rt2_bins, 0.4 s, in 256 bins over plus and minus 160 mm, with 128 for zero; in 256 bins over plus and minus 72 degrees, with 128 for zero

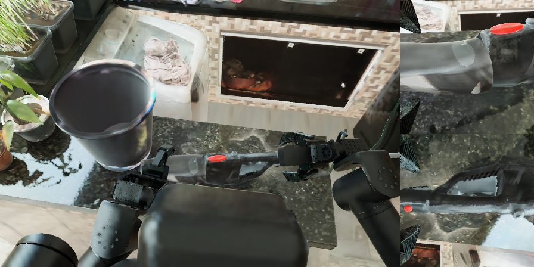R 495 -176 75, 37 38 -85, 86 21 47, 80. L 418 149 74, 69 -13 -71, -71 6 -70, 94. Camera -2 1 867, 57 8 -82, 15 -99 0

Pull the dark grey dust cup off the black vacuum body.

0 114 114 160 128 128 128 39 103 133 154 128 128 128 1
